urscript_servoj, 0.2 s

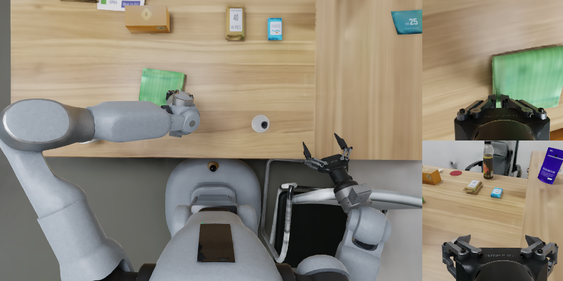R joints -121 73 71 135 20 -31 -37, 303 -336 185, 79 22 -57, 27 -96 0, 102. L joints 153 64 -74 -105 36 -1 55, 469 128 45, 37 11 -92, 16 97 18, 9. Camera 315 9 1061, -3 0 -100, 0 -100 0
servoj([-2.1061, 1.2757, 1.2309, 2.3625, 0.3467, -0.5463, -0.6472]) # right
rq_move(0) # right
servoj([2.6693, 1.1225, -1.2989, -1.8248, 0.6325, -0.0088, 0.9617]) # left
rq_move(231) # left

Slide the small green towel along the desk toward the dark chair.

servoj([2.6752, 1.1686, -1.3006, -1.8113, 0.6022, 0.0124, 0.9661]) # left
rq_move(255) # left
